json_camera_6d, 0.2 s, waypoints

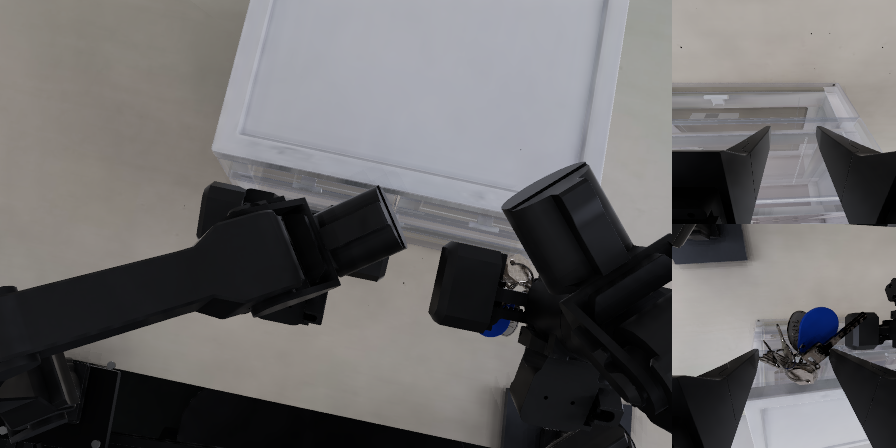R 159 59 622, -10 -2 99, -97 -21 -10, 62. L -35 -13 783, 5 -27 96, -98 -20 0, 42. Camera 869, 0 -19 -98
{"right": {"position": [0.159, 0.059, 0.622], "rotation": [-0.212, 0.977, 0.000, -0.972, -0.211, -0.104], "gripper": 0.062}, "left": {"position": [-0.035, -0.013, 0.783], "rotation": [-0.197, 0.940, 0.278, -0.979, -0.204, -0.004], "gripper": 0.042}}

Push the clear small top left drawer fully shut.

{"right": {"position": [0.160, 0.059, 0.622], "rotation": [-0.213, 0.977, 0.001, -0.972, -0.212, -0.102], "gripper": 0.056}, "left": {"position": [-0.038, -0.006, 0.771], "rotation": [-0.197, 0.944, 0.266, -0.979, -0.203, -0.005], "gripper": 0.043}}
